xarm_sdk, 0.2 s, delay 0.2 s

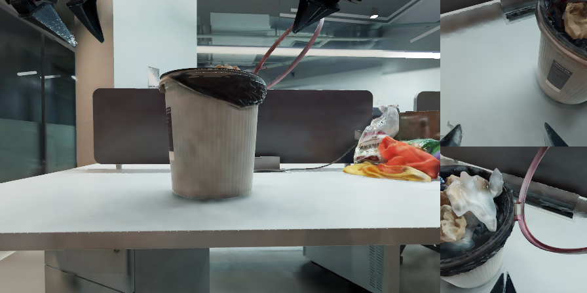R 433 -147 344, 80 37 -48, 41 -91 -2, 0. L 391 250 309, 77 -21 -61, -27 -96 0, 60. Camera -33 -7 122, 100 2 -2, 2 -100 0
right.set_servo_cartesian([433.2, -147.3, 343.7, -177.9, -61.2, 22.3])
right.set_gripper_position(0)
left.set_servo_cartesian([391.2, 249.6, 309.1, -179.9, -52.7, -15.7])
left.set_gripper_position(585)

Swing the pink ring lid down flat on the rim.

right.set_servo_cartesian([455.3, -205.6, 358.8, -178.7, -65.5, 23.2])
left.set_servo_cartesian([391.2, 249.6, 309.1, -179.8, -52.8, -15.9])
left.set_gripper_position(600)
